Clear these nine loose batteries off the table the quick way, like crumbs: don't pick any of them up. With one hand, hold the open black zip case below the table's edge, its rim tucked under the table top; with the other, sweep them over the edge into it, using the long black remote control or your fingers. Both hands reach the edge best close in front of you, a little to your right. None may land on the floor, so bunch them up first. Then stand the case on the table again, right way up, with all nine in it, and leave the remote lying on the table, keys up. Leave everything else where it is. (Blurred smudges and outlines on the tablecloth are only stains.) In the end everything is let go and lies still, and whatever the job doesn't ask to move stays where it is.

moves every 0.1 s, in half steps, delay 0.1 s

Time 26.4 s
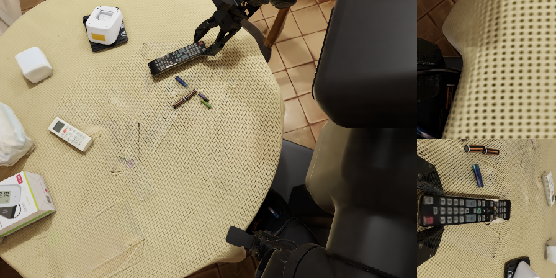C575 R486733393431565468457499590049e595635393 L533769233492600503536500593004e574642191

R527512438498508501490
R539502420497504499490
R545504422499506498490
R544504420499506498490
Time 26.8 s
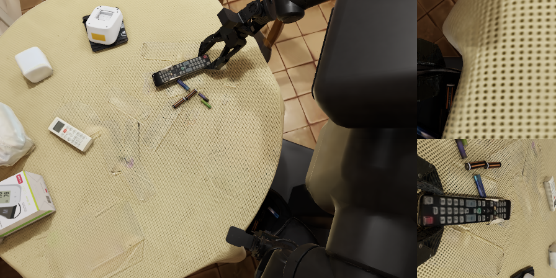C575 R490735380429564471462499592048e600636391 L533769233492600503536500593004e574642191

R545506418
R541504417497502499490
R539502418499504498490
R538504416
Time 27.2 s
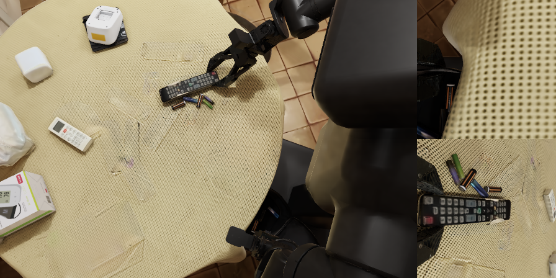C575 R497736365428564474465499594048e606634389 L533769233492600503536500593004e574642191

R537502414
R536502417
R533502414e526512473
R533502414497498499490e524514469
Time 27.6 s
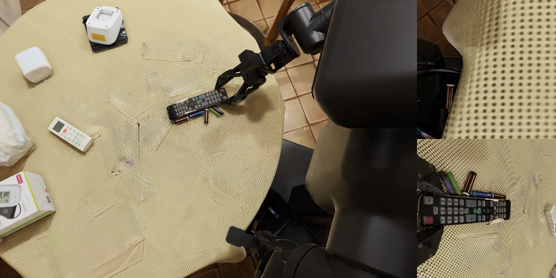C575 R504736349428565474465498594049e611635386 L533769233492600503536500593004e574642191

R533500414
R533500416498496501490
R533500414497494499490
R533502416497492499490
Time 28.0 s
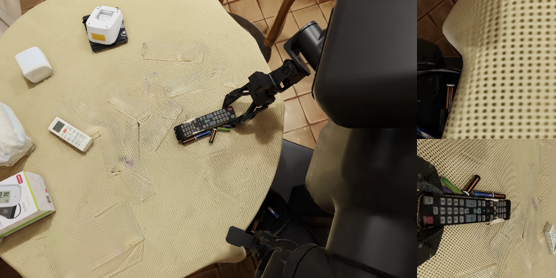C575 R510736332429565472463498593049e614637381 L533769233492600503536500593004e574642191

R533500416498490501490
R536502417497490499490
R534500418497488499490
R537500419497486499490
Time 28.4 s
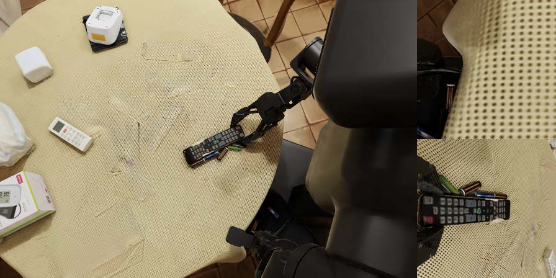C575 R517736316431565467455499589049e616639377 L533769233492600503536500593004e574642191

R539500418499484498490
R540500422499482498490
R539500424497480499490
R527500449498484501490
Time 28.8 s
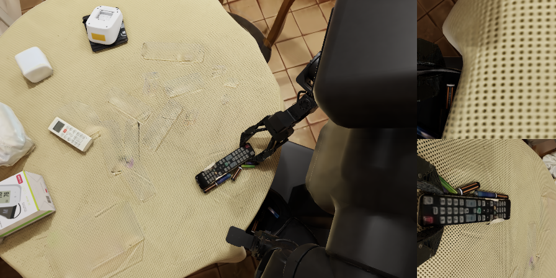C575 R525736300437565458444499583049e617641374 L533769233492600503536500593004e574642191

R515500468500490500490
R506502487
R500500496
hold
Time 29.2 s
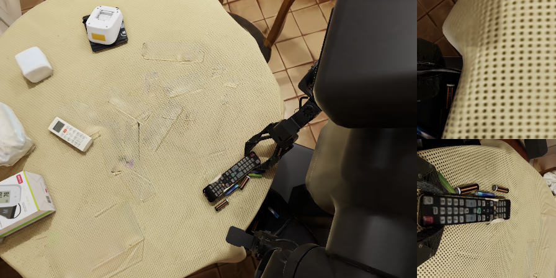C575 R528736294439565454439500579049e616642373 L533769233492600503536500593004e574642191

hold
hold
hold
hold
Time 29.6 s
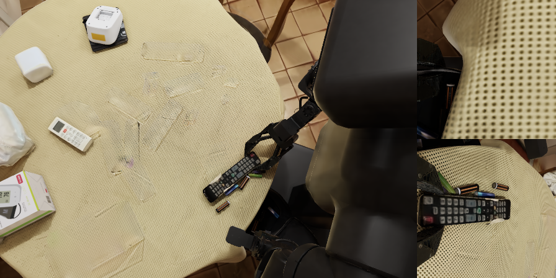C575 R528736294440565454439500579048e616642373 L533769233492600503536500593004e574642191

R494500507 L503500501502498499496
R488500513 L503500503
R498500527500506500490 L505500502
R511500534501510502490 L505500502
R544504530500514500490 L506500504
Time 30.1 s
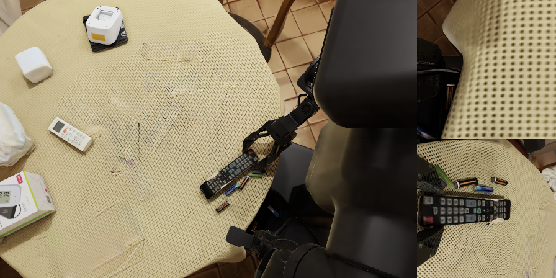C575 R526735297438564455441499581048e617641374 L534769233492600503535499594004e574642191

R570506524501518497490 L507500506499498498496
R579508514500518496490 L507500506e491500493
R574506507499516496490 L504500505e489500489
R557506486499508498490
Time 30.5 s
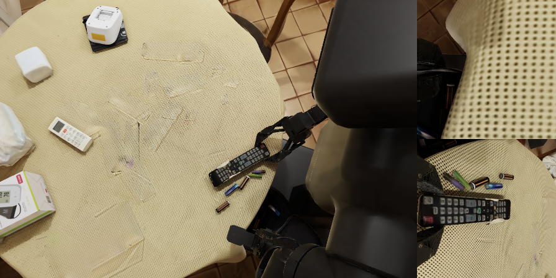C575 R538735302432564465454499589048e623636374 L534769234493600503534500594004e574642190

R543506468
R527500459
R523500461499498498490
R524502463
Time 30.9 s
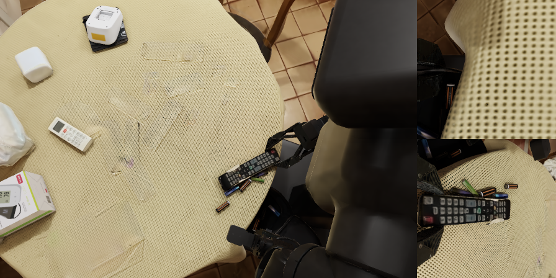C575 R544736296432564465454499589048e626636371 L534769234493600503534500594004e573642190

R524502463
R525502460499498498490
R525500460 Le492498490
R524500463500496500490 Le489498489
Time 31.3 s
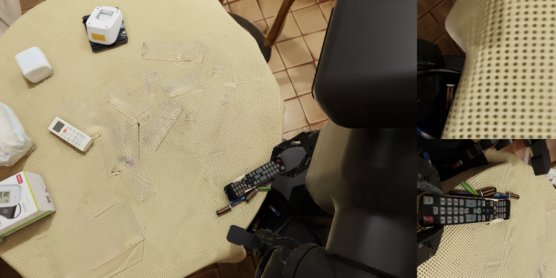C575 R548736289433564464452499588048e627637367 L535769234493600503534499594004e573642190

R525502460
R524502463
R523500461
R522500468499498498490
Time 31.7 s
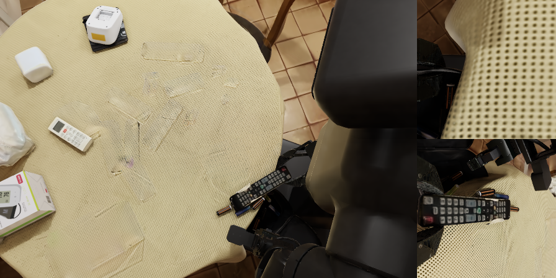C575 R552736282433564463451499587048e628638364 L535769234493600503534500594004e572642189

R518502474
R505500496
R496498512500496500490
R481496538500492500490
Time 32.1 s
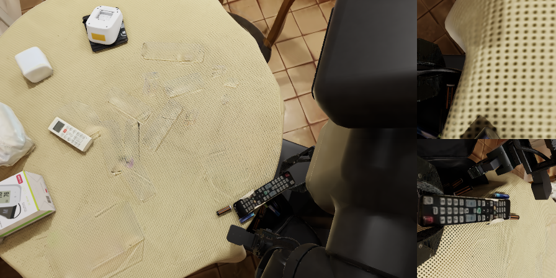C575 R554736278434564461449500586048e628638363 L535769234493600503534500594004e572642189

R467494563502492499490
R452484581503486501490
R449476584501478502490
R434474578503472503490
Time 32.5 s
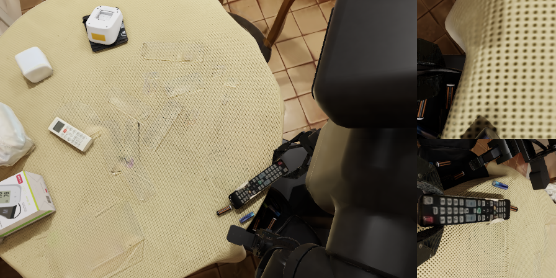C575 R548733289439565455442502581048e624636373 L535769234493600503534500594004e572642189

R424474564503468503490
R405480527502468506490
R396492498504468505490
R387490476500468504490
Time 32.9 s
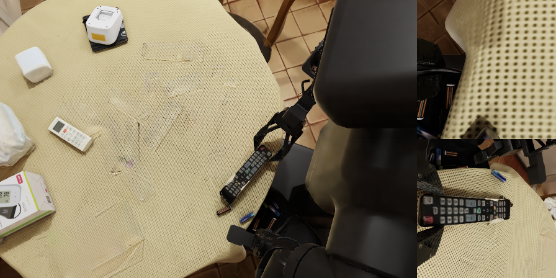C575 R534731297452566442424501565048e614635383 L535769234493600503534500594004e572642189

R383488471498468507490
R385494475500470506490
R388496473501470504490
R393494473501470504490
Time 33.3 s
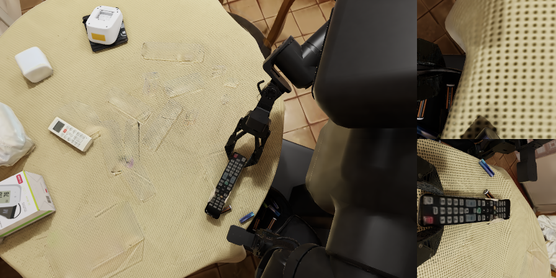C575 R515730291467565431410502544048e598646380 L535769234493600503534500594004e572642189

R400494475500472504490
R431510482500482504490
R461526489501490504490 Le493498492
R493534492 Le493498492
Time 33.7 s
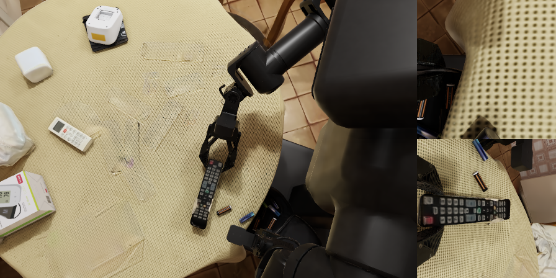C575 R499731287478565427404500529048e581653375 L535769234493600503534499594004e572642189

R500528496
R503514497
R502506499
hold
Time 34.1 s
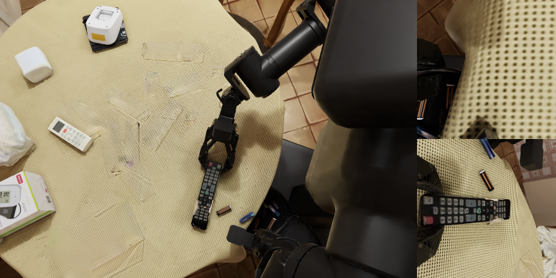C575 R499736286479565427404500527048e578654373 L535769234493600503534500594004e571642188

hold
hold
hold
R509500494500496500490 L497500497
R516500492500492500490 L495500493
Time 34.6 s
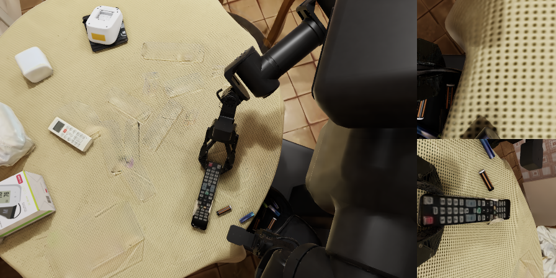C575 R499736286479565427404499527048e578654373 L535769234493600503534499594004e571642188

R533500487500482500490 L492500490500502500496
R546500486500474500490 L489500489
R550502491500478500490 L489500487499502503496
R550504495502482499490 L489500487
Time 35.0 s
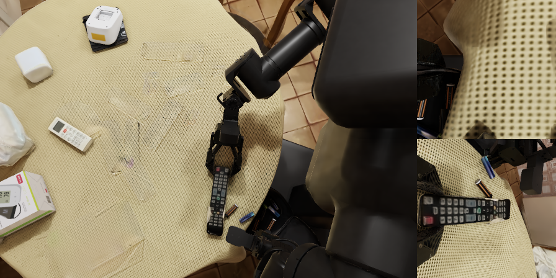C575 R506736282489564424401499513048e578653374 L534769233493600504536499593004e570642187

R553502498502488499490 L492500490
R551500499500494500490 L497500493
R554502500499502498490 L497500493
R554502500499508498490 L495500493
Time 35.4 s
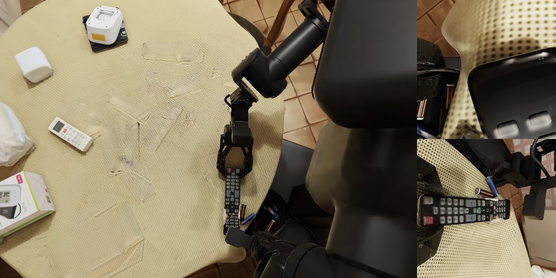C575 R516736282494565424400499507048e581652376 L533769233493600503536499593004e569641186

R556502500501512497490 L495500493
R556502501501516497490 L495500493
R556500500499520498490 L498500494
R555502502499522498490
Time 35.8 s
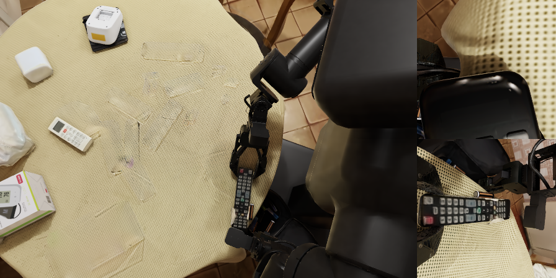C575 R525736281486564425402499517048e591649378 L533769232492600503536500593004e569641186

R556502500499524498490
R555502498501526497490
R558502494500526496490
R557502492499526496490
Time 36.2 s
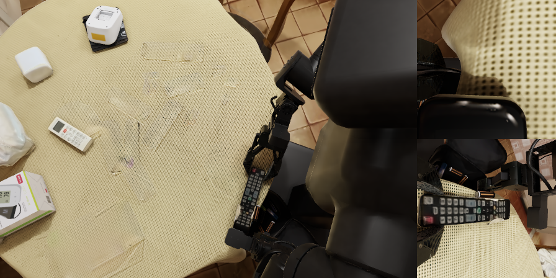C575 R534736281472565429407498536048e602646379 L533769232492600503536500593004e569641186

R554502489499528498490
R553502488499528496490
R547502488499518496490
R532500494499512498490
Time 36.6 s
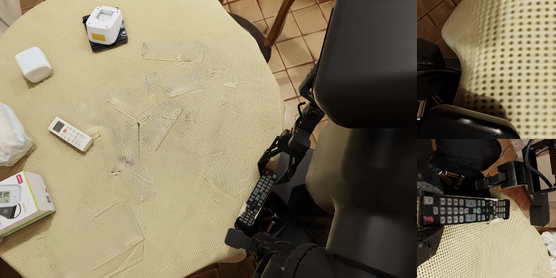C575 R542736279459564436415499553048e612643376 L533769231492600503536500593004e569641186

R514500499499506498490
R511502500
R503502503
R501502504
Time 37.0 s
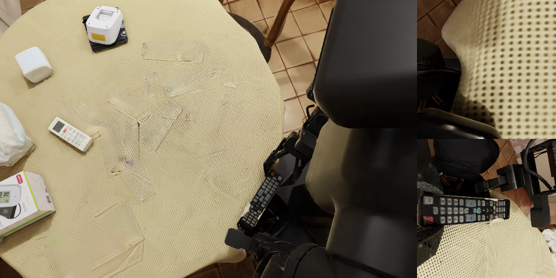C575 R545736278457564437418500557048e614642376 L533769231492600503536500593004e570641186

R501502504
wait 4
R492498507 L509500494
R482498516502502499490 L517500489
R456494535503506501490 L542500475
R435490547501508502490 L559500464
R423488567501510502490 L564480462499502496496
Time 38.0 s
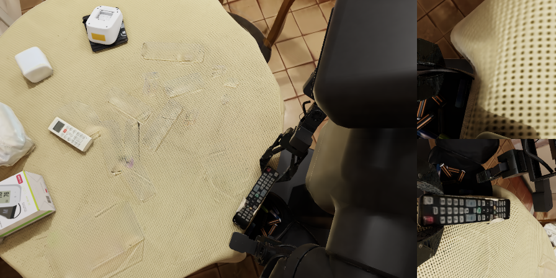C575 R541735283456565438419501559048e613641377 L536769228491600503535500594004e571637184

R421490578501512502490 L560458468500504494496
R425492592503514503490 L530420484500506496496
R427494600501516504490 L510390492499506496496
R433496604501516502490 L501378502500506496496
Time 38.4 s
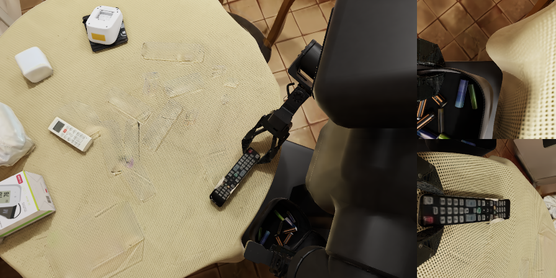C575 R524733301449564443426501567048e610639382 L545754223495600503539499592004e575624176

R435498603503516501490 L502378499500508496496e520428475
R433496602503516501490 L500378496499508496496e521428483
R434496599503516501490 L501376497499506496496
R441496590503514503490 L464400512499506496496
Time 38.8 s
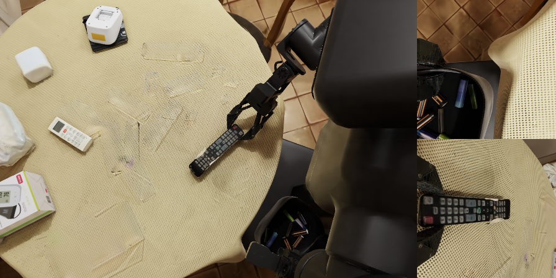C575 R513733319444565449433501575048e608636386 L545732223498600503543498590004e578615172

R450496576501512504490 L428426524499506496496
R468506549501508502490 L378468540500504504496
R479514530 L359498547500504506496
R487516510 L353512552502502506496e347612498
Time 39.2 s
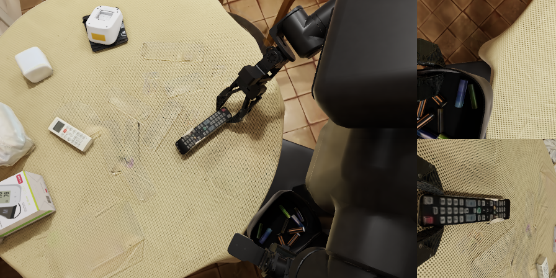C575 R506735333440565454439500579048e606636388 L529720229503600501546498589004e568627176

R490516502 L360512555501504504496e311560469
R495508498 L376510547497508499496
R499504496 L379510552501506497496
L373510550e341512517
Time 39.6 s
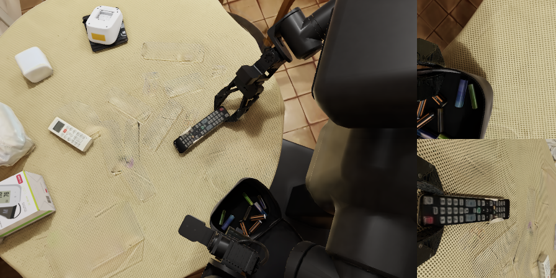C575 R504736333439564454439499579048e605637387 L503722240504600502548497588004e537641176

L378506550501504502496e348498523
L399506538498506501496
L417510535
L453524523e445498524
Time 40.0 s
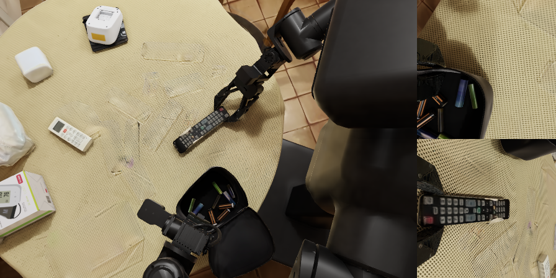C575 R504736333439564454439499579048e605637387 L482724247503600502549497587004e515642181

L484534513e467492509
L499530498
L504520500
L505510502
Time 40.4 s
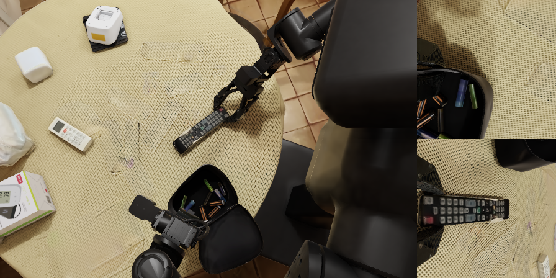C575 R504736333439564453439499579048e605638387 L480729249503600502549497587004e510642184

L505504502e492496501
L505502502e491496499
hold
hold
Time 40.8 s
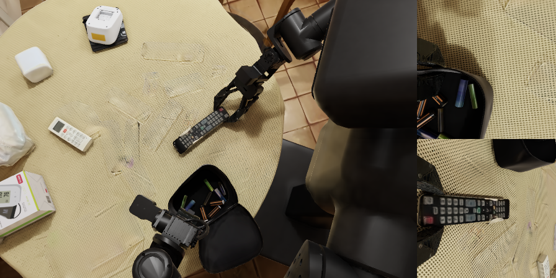C575 R504736333439564453439499579048e605638387 L480729249503600502549497587004e509642184

hold
hold
hold
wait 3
R501502502501502497528 L502500499500502500532
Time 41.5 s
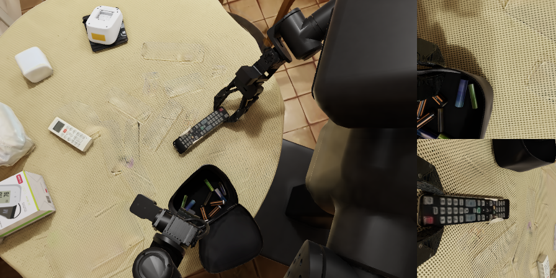C575 R504736333439564453439499579048e605638387 L480729249503600502549497587004e509642184

R501502502501502497528 L502500499500502500533
R500498500500500500524 L499500496498502501526
R497494497499500503511 L497500497498500501511
R497496499
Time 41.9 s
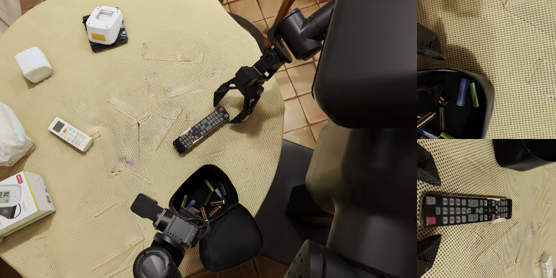C575 R504737333439565454440500580074e605638387 L481729249504600502550497586033e509642184

hold
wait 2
R503492503 L500494500
R507488506 L500486500
R517474515 L498468501
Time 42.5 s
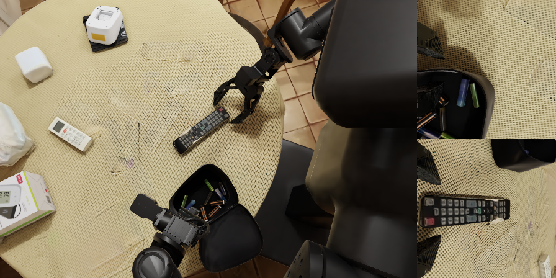C575 R505736333439564454440500580075e606636387 L481729249504600501550497586035e509641183

R523460519 L496454500
R532448526 L491438499e467450472
R537440528 L489426500e460438469
R536446527 L490432497
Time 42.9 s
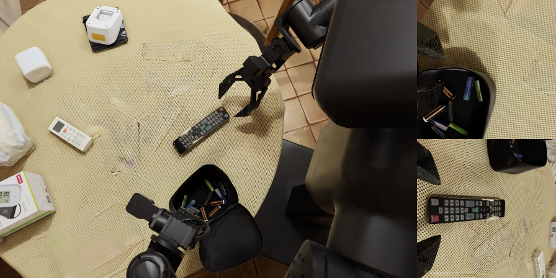C575 R509727337438564454440500580075e608628393 L480718249504600502549496587035e505636180

R532454522 L496444500
R523470515 L497464499e477460485
R517482510 L496476500e478460487
R509492505 L497488497
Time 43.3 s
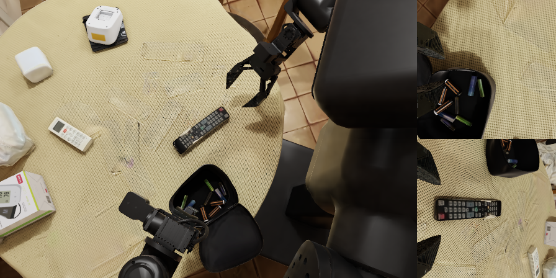C575 R514718341439564454440499580075e609616399 L480709249504600502550497587035e501628176

R503498501 L498496501
hold
hold
hold
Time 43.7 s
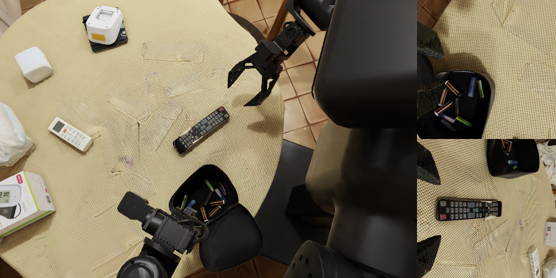C575 R515718341439565454440499580075e609615400 L479708249503600501550497586035e499625176

hold
hold
hold
hold
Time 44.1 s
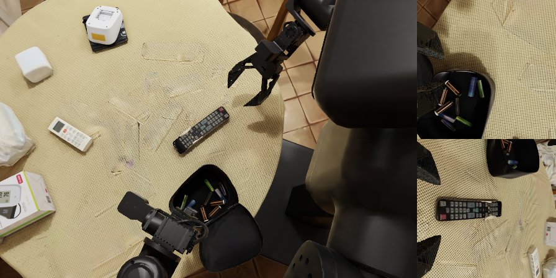C575 R515718341439565454440499580075e609615400 L479708249503600501550497586035e499625176

hold
hold
hold
hold
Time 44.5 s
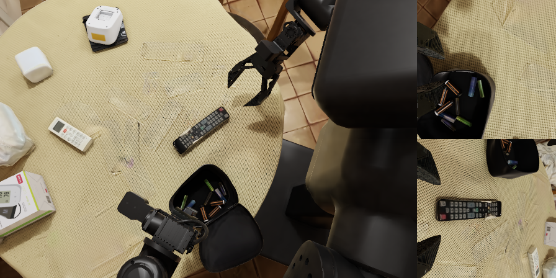C575 R515718341439565454440499580075e609615400 L479707249503600501550497586035e499625176

hold
hold
hold
hold
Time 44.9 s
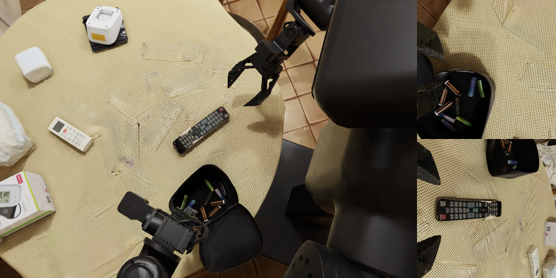C575 R515718341439565454440499580075e609615400 L479707249503600501550497586035e499625176

done
